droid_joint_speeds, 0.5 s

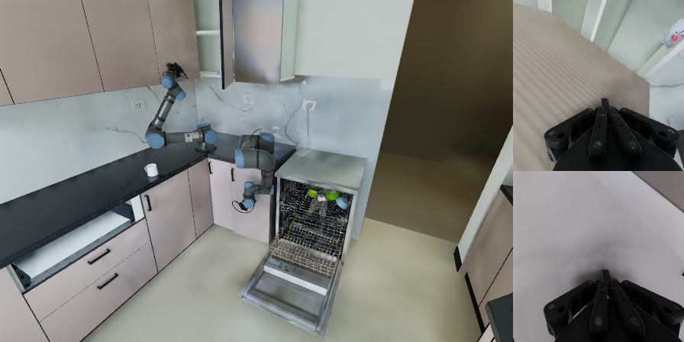R joints -242 -174 -128 -36 90 39, -65 -188 535, 82 44 -36, -16 78 60, 1. L joints -123 -4 -119 -22 149 82, -73 471 1531, 83 48 29, 50 -41 -76, 0. Camera -1641 -1111 1652, 79 43 -43, 48 -88 0

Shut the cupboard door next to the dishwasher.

[-0.01, -0.01, 0.00, 0.00, 0.00, -0.01, 0.99, -0.01, -0.02, 0.00, 0.03, 0.05, 0.01, 1.00]
